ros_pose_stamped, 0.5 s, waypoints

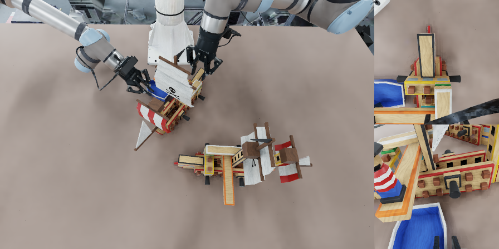R 322 -109 35, 35 65 -67, 79 -59 -17, 20. L 351 102 183, 21 -15 -97, 59 80 0, 44. Camera 803 7 704, -42 7 -91, 6 100 5
right_pose: {position: {x: 0.3224, y: -0.1086, z: 0.0345}, orientation: {x: -0.833, y: -0.377, z: -0.320, w: 0.247}}
right_gripper: {position: 0.0202}
left_pose: {position: {x: 0.3512, y: 0.1022, z: 0.1829}, orientation: {x: 0.310, y: 0.941, z: -0.041, w: 0.125}}
left_gripper: {position: 0.0435}

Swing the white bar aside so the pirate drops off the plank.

right_pose: {position: {x: 0.2988, y: -0.1384, z: 0.0704}, orientation: {x: -0.890, y: -0.180, z: -0.274, w: 0.318}}
right_gripper: {position: 0.0206}
left_pose: {position: {x: 0.3460, y: 0.1049, z: 0.1563}, orientation: {x: 0.311, y: 0.941, z: -0.042, w: 0.125}}
